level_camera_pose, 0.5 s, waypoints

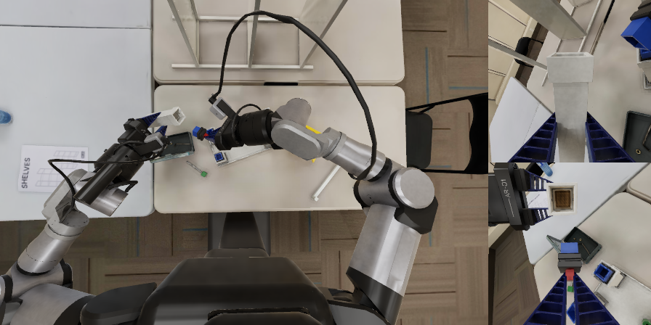R -94 590 99, -82 58 3, 39 51 77, 11. L -240 595 155, 39 51 77, 39 66 -64, 34. Camera 849, 4 100 2, 100 -4 0
R477648275418558503539551577011 L440649289539551577539566436034

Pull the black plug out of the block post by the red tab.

R516667254425562524546523586000 L440649289539550577539566436000
